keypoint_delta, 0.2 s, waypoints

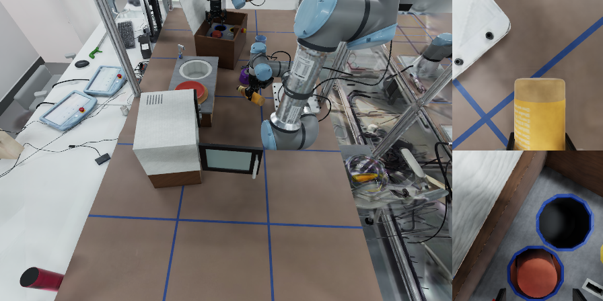R -70 832 1654, 0 100 -2, 97 0 25, 79. L 157 952 1064, 0 100 1, -67 0 -74, 55. Camera 1014, 0 82 58, 100 0 0

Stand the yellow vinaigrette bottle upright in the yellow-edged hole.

R538425468491480444472508466 L486431529509497562463496494
